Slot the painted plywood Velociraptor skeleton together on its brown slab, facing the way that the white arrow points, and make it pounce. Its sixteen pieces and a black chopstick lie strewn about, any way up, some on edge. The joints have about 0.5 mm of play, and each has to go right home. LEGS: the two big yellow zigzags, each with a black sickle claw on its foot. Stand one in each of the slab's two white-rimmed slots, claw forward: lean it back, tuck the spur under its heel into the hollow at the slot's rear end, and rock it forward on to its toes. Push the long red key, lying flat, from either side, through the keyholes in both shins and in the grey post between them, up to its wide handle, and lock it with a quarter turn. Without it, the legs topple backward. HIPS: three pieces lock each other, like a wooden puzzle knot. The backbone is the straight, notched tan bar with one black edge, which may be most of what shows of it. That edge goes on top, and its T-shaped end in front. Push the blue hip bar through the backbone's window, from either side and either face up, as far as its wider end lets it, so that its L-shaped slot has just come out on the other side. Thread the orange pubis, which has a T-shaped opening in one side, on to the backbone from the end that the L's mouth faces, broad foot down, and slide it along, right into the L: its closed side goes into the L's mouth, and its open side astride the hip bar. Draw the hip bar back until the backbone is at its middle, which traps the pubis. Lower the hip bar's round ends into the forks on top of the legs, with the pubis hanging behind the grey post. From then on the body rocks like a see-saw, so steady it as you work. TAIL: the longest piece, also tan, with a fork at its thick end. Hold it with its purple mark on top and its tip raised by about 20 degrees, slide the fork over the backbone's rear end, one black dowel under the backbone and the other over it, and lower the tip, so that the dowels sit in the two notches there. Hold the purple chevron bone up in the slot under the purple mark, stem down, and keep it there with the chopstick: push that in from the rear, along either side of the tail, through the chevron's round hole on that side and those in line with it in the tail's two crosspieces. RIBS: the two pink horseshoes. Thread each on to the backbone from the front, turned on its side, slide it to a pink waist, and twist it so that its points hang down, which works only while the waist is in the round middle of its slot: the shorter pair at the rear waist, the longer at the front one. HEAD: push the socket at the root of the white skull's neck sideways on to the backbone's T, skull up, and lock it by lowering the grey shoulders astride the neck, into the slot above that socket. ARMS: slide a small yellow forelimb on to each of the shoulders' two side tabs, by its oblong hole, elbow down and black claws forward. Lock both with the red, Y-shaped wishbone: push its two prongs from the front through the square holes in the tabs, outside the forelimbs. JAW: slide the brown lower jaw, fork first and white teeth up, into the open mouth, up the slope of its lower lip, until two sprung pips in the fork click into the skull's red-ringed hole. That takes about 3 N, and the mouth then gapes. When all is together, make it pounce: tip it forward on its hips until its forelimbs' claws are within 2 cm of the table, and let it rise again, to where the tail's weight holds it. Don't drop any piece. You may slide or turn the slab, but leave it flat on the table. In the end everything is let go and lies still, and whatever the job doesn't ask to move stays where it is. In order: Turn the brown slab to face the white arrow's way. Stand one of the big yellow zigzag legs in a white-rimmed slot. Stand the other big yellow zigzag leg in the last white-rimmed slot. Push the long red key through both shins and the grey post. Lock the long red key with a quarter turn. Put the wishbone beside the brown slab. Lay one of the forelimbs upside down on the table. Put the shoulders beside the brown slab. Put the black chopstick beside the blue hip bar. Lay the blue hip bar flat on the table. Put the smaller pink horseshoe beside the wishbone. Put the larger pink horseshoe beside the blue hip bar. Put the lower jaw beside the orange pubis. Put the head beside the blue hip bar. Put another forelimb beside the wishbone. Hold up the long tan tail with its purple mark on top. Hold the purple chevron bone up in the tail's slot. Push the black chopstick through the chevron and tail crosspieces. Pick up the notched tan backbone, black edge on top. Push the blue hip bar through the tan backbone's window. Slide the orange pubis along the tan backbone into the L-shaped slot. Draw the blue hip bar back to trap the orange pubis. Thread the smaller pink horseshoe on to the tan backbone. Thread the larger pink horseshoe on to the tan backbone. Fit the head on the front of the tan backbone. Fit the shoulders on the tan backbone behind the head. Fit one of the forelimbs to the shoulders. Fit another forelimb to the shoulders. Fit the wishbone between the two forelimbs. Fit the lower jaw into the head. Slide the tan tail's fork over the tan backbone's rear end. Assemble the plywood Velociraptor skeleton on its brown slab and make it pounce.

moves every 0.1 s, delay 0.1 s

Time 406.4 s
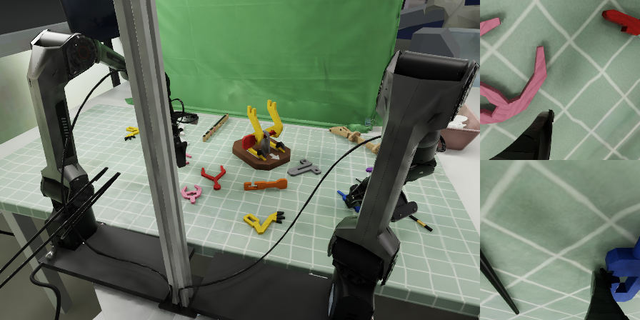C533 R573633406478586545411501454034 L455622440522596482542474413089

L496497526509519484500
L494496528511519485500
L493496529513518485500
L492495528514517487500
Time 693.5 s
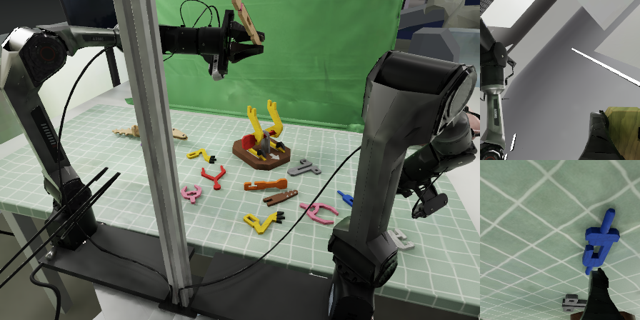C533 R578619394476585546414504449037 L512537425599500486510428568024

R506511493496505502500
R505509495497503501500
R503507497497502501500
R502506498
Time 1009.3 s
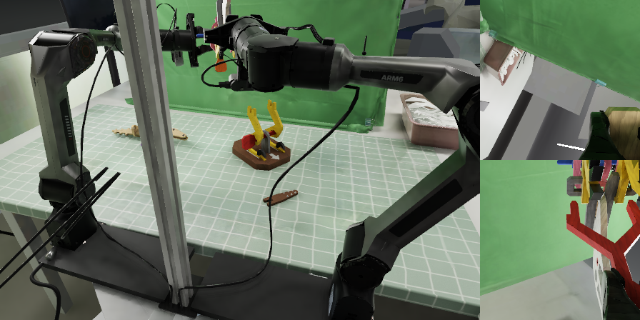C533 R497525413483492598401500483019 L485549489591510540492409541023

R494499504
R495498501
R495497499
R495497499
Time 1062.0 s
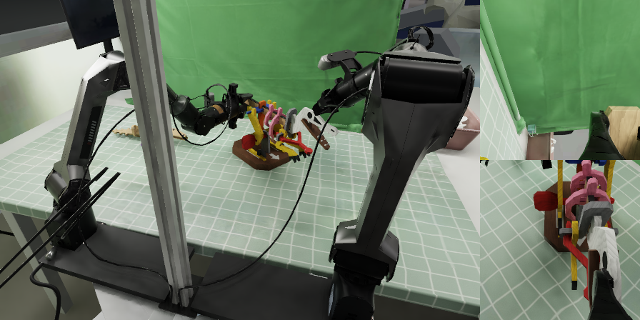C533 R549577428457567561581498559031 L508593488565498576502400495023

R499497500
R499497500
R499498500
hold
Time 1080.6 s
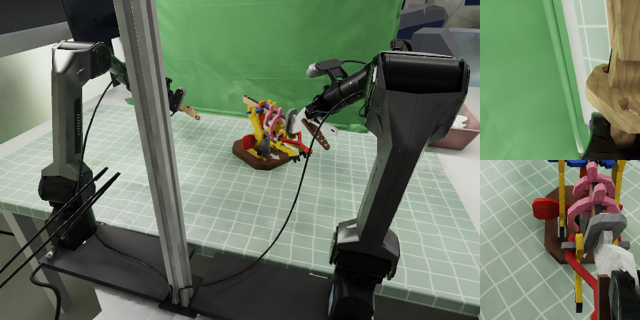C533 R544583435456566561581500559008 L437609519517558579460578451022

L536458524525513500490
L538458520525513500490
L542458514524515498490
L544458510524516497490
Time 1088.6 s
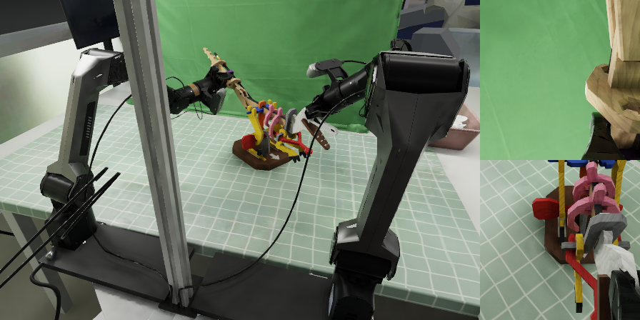C533 R544583435456566561581500559008 L492582506574493567475590536022

hold
L502500498
L503500495
L505501494
L505502492
L503502494
L503502494
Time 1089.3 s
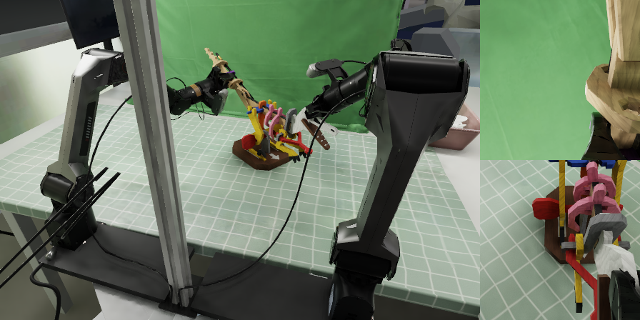C533 R544583435456566561581500559008 L494582504574493567476590537022

L503501494
L504503493498500500490
L504504493497500499490
L503507495494500497490
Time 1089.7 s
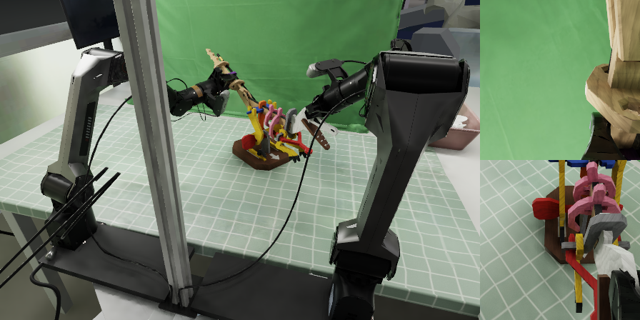C533 R544583435456566561581500559008 L495582502574493567476590536022

L501509498492500495490
L499511500491500494490
L497512502490500494490
L497514502490500494490
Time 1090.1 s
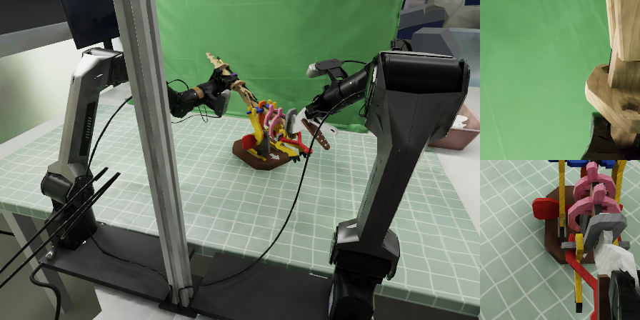C533 R544583435456566561581500559008 L495583501573493568480593531022

L498511502492500496490
L498509501495500498490
L498507501497500499490
L498507501
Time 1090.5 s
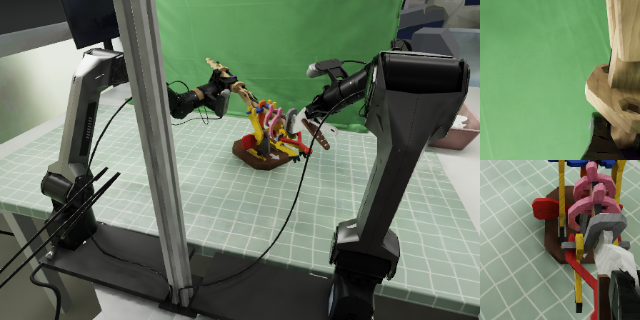C533 R544583435456566561581500559008 L495585501573495568483595526022

L498506501
L498506502
L498506501
L499505501
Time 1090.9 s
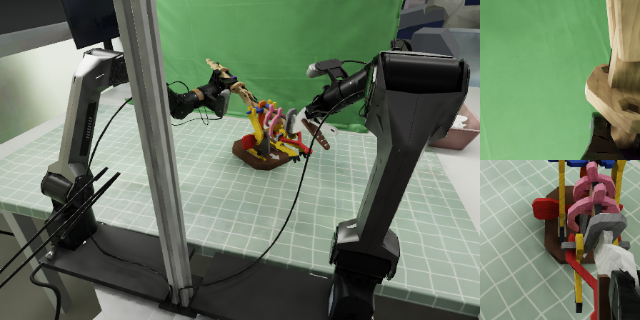C533 R544583435456566561581500559008 L495585501573495568484596524022

L499504500
L499503500
L499501501
hold
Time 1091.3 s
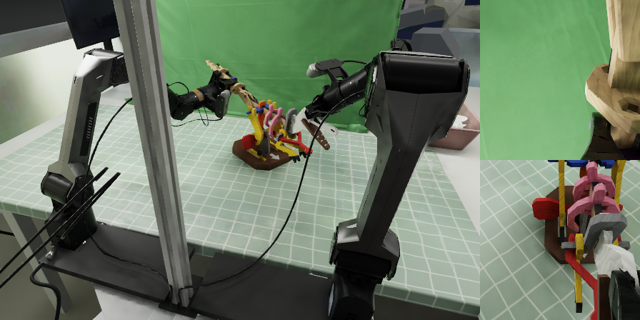C533 R544583435456566561581500559008 L495586501573495568485596524022

L499504501498500499490
L499507502496500497490
L499508502495500496490
L499510502493500496490
L499511502492500496490
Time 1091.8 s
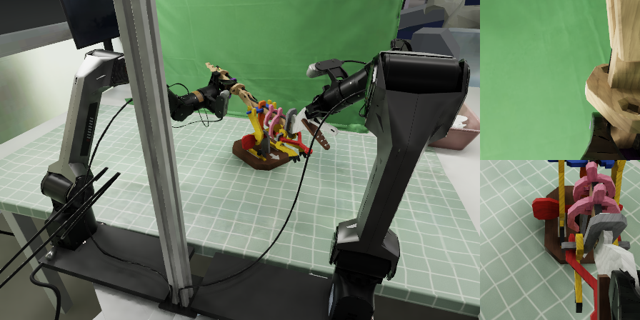C533 R544583435456566561581500559008 L495587502573495568488597520022

L499511502493500496490
L499510502494500496490
L499509501494500497490
L500508501494500497490
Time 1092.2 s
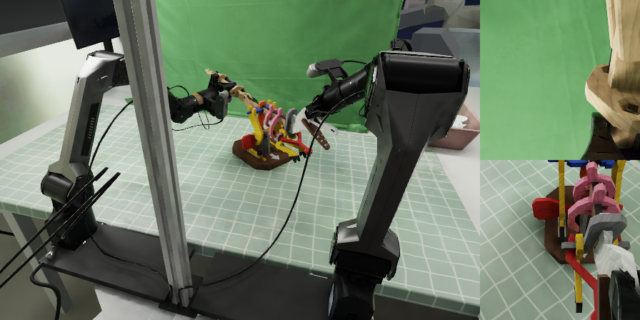C533 R544583435456566561581500559008 L495590502573496568493599513022

L500508501494500497490
L500506501496499498490
L500505501
L500504500
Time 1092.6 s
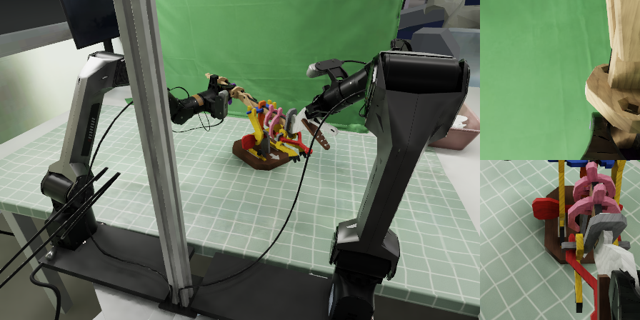C533 R544583435456566561581500559008 L495591502573497568496600508022

L500504500
L500504500
L500503500
L500503500
L500503500
L500503500
L500503500
L500502500
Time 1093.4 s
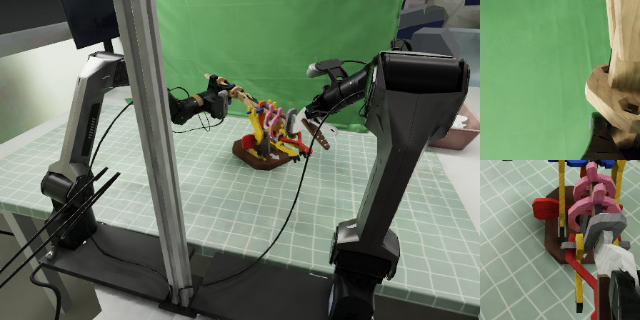C533 R544583435456566561581500559008 L494591503572497569497600508022

L500502500
L500502500
L500502500
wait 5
L500500500
hold
hold
hold
L501501499499500499490
L501502498498500498490
L502502498
L502502499
L501501499
L502501498
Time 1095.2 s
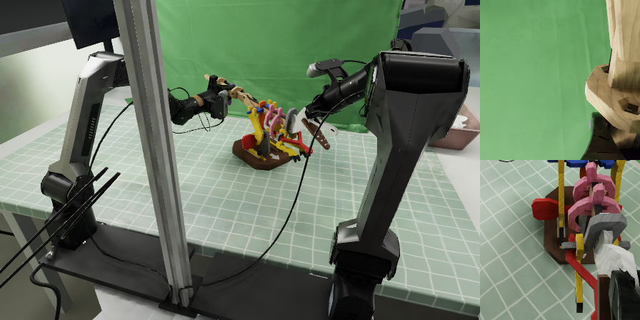C533 R544583435456566561581500559008 L494591503572497569497600507022

L502501498
L502501499
L502501499
L501501499
L501501499
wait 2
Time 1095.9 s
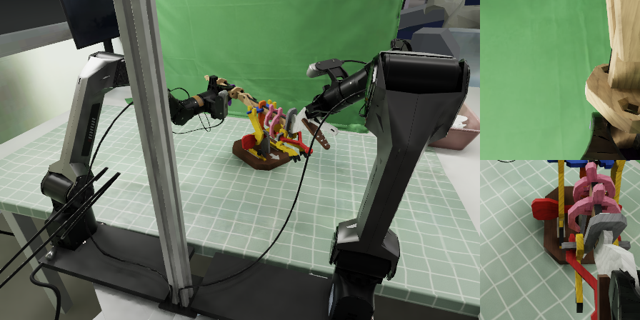C533 R544583435456566561581500559008 L494592503572497569498600506022

L500500500
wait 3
L500500500500500500522
L500500500500500500522
L500500500500500500518
L500496500
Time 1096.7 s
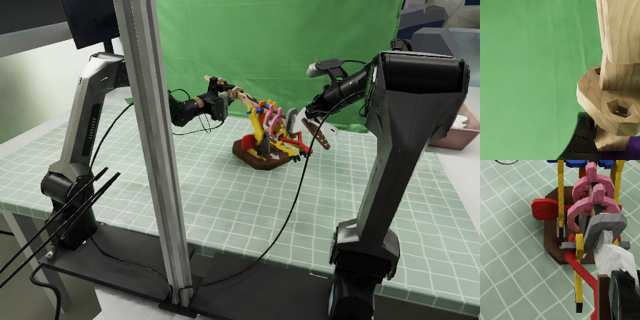C533 R544583435456566561581500559008 L494593503572498569498600505041

L499494500
L500494500
L500494501
L500494501
L500495500
L500495500
L500496500
L500497501
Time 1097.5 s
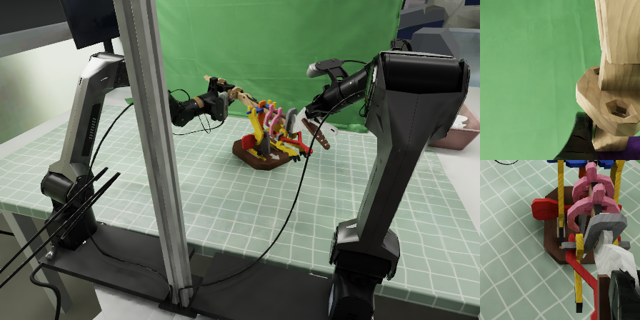C533 R544583435456566561581500559008 L494593502572498569498600505042

L500498501
hold
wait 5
L488502491
L475504482
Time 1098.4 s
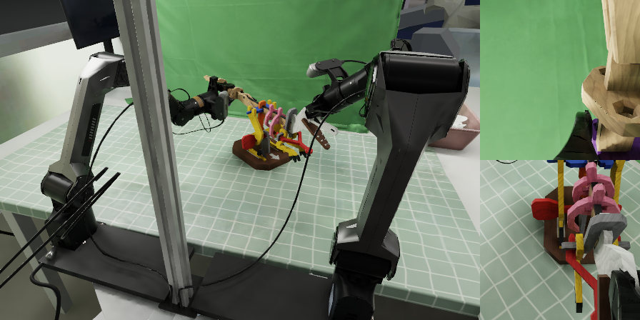C533 R544583435456566561581500559008 L494592502572497569498600506042

L477504482
L479501476500500501500
L483498469499500501500
L488498474
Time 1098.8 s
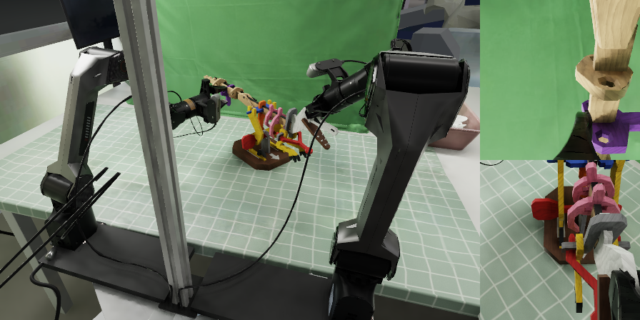C533 R544583435456566561581500559008 L488592496572499569497600505042

L495491473498502502500
L501485469496503503500
L507484461494504504460
L512490457493504505460
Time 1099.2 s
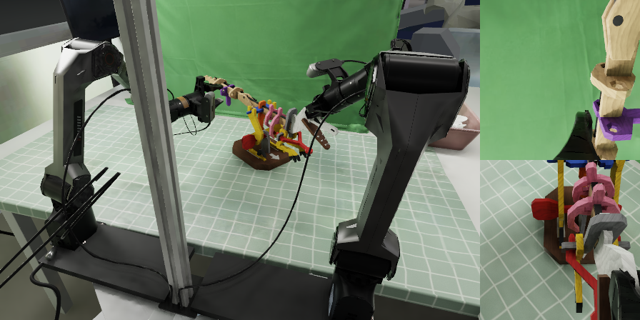C533 R544583435456566561581500559008 L486587487573501568496600504036

L510499469494503504471
L512502472494501504491
L515502471494500504500
L512503476495500503500
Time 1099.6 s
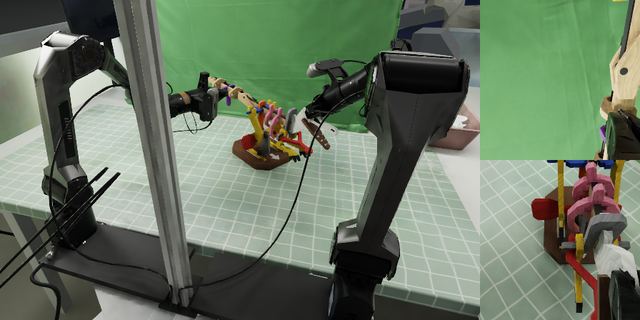C533 R544583435456566561581500559008 L491583475576507565492600500000

L515503475496500503500
L519504473496500504500
L515505478497500504500
L517507476496501504500
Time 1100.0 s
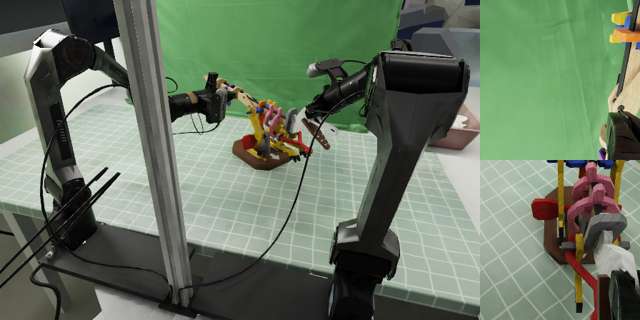C533 R544583435456566561581500559008 L497582466577510563489599497000

L521508474496501504500
L517508479497501503500
L521509480497501503500
L524508481498501502500
